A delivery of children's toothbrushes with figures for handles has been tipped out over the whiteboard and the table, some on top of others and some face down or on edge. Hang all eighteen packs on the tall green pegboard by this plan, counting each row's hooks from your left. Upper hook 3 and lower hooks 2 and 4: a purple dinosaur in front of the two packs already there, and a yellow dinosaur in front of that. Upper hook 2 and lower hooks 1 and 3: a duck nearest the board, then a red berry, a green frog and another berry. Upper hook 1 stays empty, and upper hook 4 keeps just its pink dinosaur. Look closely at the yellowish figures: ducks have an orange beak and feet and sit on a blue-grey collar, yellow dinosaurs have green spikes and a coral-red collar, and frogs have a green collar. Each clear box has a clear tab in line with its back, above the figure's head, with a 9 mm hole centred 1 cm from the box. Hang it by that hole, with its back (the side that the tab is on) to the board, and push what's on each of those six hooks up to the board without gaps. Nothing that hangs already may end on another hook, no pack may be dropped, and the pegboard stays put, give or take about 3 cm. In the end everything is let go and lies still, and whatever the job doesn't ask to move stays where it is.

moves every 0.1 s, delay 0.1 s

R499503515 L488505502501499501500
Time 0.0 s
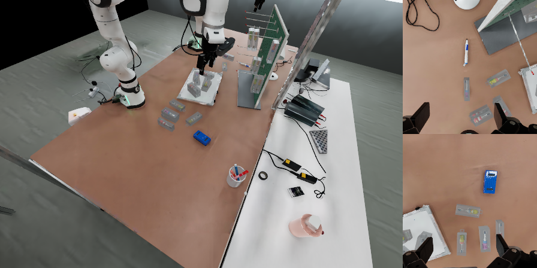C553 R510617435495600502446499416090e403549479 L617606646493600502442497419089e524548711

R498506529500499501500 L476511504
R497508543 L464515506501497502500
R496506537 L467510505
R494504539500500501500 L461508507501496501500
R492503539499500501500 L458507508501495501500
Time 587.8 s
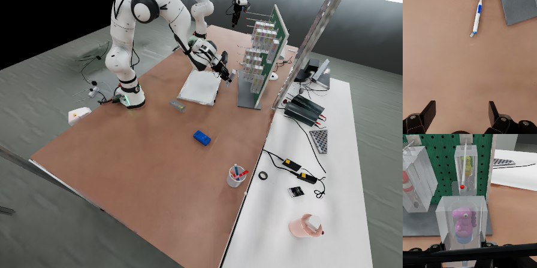C553 R564674508577563488485499401046e434564489 L583643672500600500454500411076e491553747

R506503500
R507502500
R507501500
R508501500
R506501500
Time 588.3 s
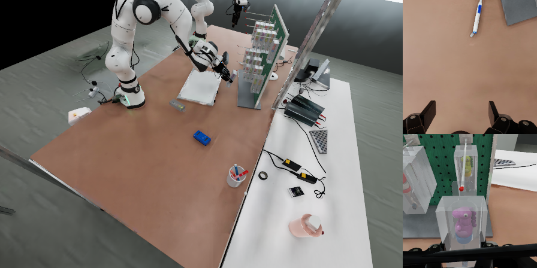C553 R566675507577562488485499401046e436565488 L583643672500600500454500411076e491553747

R504501500
hold
hold
hold
hold
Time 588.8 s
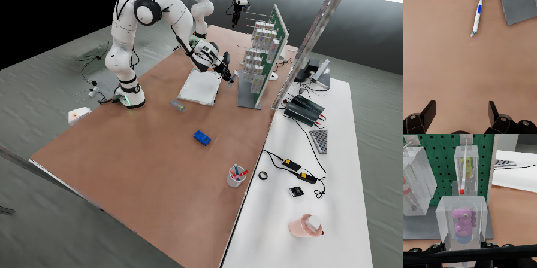C553 R567675507577562488486499401046e437566488 L583643672500600500454500411076e491553747

hold
R514500497499500495490
R528501495497500490490
R536502494496500486490
R538503495497500484490
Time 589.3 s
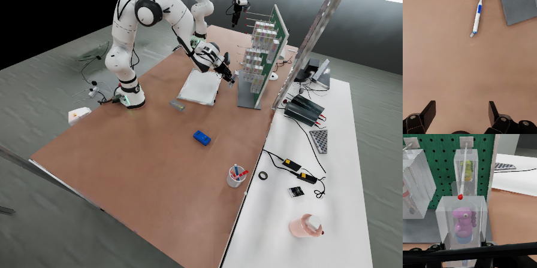C553 R570675506580559487486497401046e438567488 L583643672500600500454500411076e491553747

R536503498498500483490
R534501499499500483490
R524499501500500487490
R515499503501500491490
R508498504501500495527
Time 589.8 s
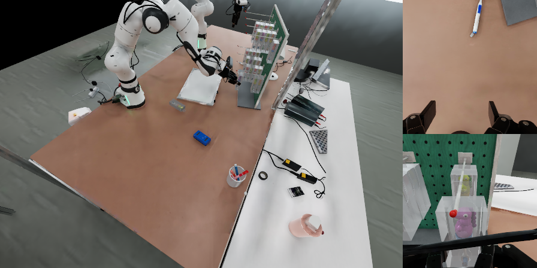C553 R581676503588545484485494401046e444573488 L583643672500600500454500411076e491553747

R504498504502499496527
R502498504502499497527
R502498504502499496519
R502497503501500497506
R502497503
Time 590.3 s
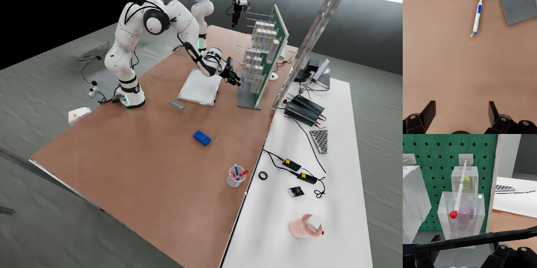C553 R583676504589543485486496401072e445574487 L583643672500600500454500411076e491553747

R500498502
hold
hold
hold
hold
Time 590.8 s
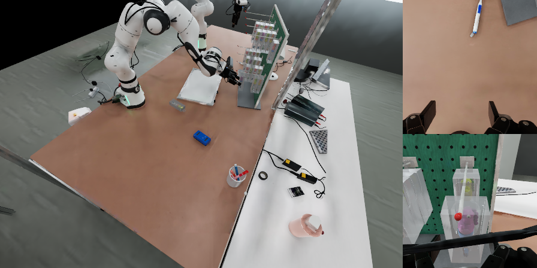C553 R583676504590542485485496401072e445574487 L583643672500600500454500411076e491553747

hold
R484500502
R469500504
R465499504
R454499500501501506500
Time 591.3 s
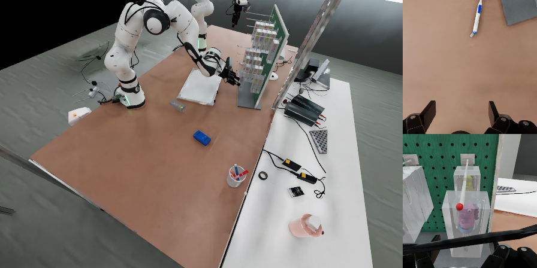C553 R581677505590542485485497401072e444574488 L583643672500600500454500411076e491553747

R448498495502502511500e470471495
R451497493502503513500e471473494
R447500487501505516500
R445503484500507518500
R449505485500506517500
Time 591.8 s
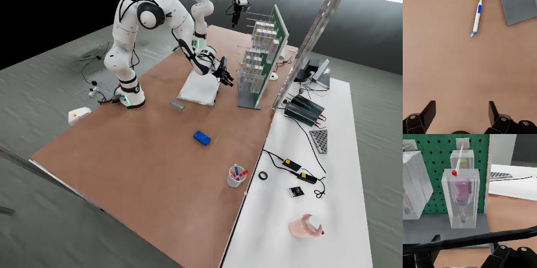C553 R568680505584552484483498402072e438568487 L583643672500600500454500411076e491553747

R448506484499507518500
R446506483499508518500
R452504485499507516500
R450503486500508516500
R448503487500509517500
